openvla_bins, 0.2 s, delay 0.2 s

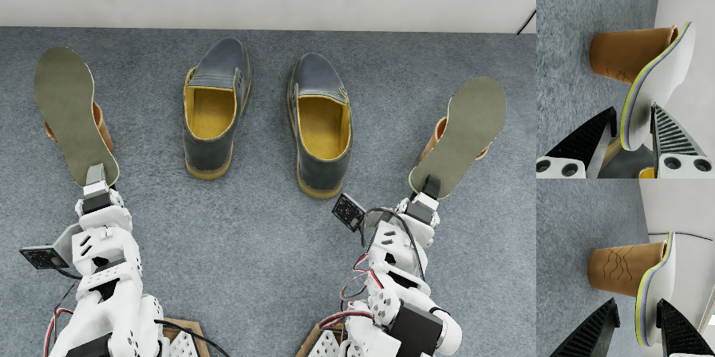R 203 10 516, 42 -60 68, 21 -67 -71, 24. L -217 -3 504, -37 -64 68, -11 -69 -71, 22. Camera 549, 4 -42 -91

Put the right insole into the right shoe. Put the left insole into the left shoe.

129 120 110 129 129 128 0 129 119 109 127 128 128 0
